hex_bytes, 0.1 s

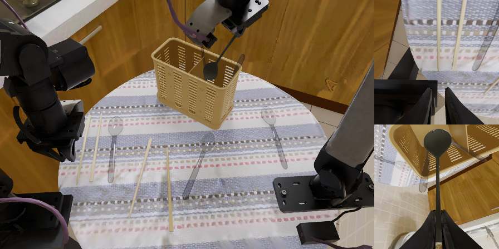R 99 315 465, 23 92 31, -57 -13 81, 6. L -244 474 270, 0 98 -18, 100 1 7, 15. Camera 553, 0 80 59, 100 0 0

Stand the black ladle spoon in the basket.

8AC82186C8337737C9FFF800800800800800800D92
